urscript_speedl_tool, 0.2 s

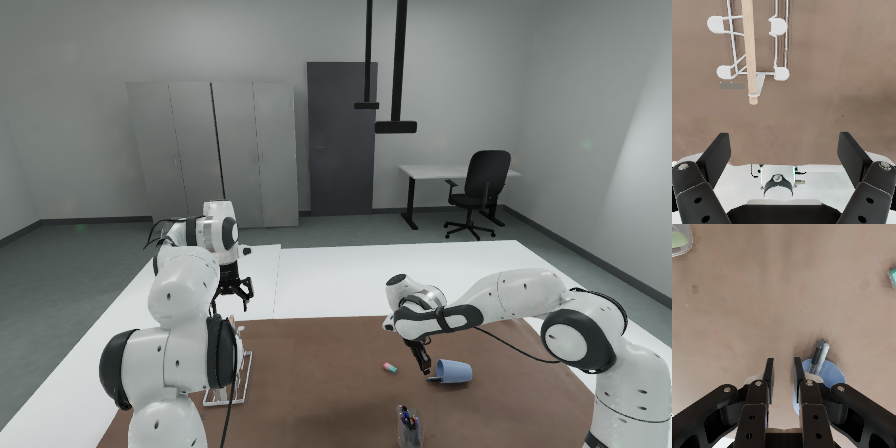R 294 865 909, 32 94 -8, -18 14 97, 21. L -324 639 903, 5 99 -15, 99 -3 13, 88. Camera 976, 0 36 93, 100 0 0

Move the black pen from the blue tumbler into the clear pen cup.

speedl(in_tool([0.005, 0.062, 0.076, -0.09, -0.39, 0.25]), a=5) # right
rq_move(193) # right
speedl(in_tool([0.000, 0.000, 0.000, 0.00, 0.00, 0.00]), a=5) # left
rq_move(1) # left
